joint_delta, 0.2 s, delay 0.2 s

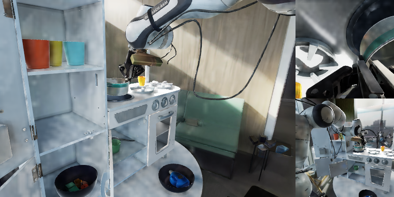R joints -5 16 4 -100 -1 142 10, 744 -19 515, 42 0 -91, 19 98 9, 6. Camera 46 472 672, 72 -64 -27, -66 -75 4

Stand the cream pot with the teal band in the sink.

R499508500449502559491494
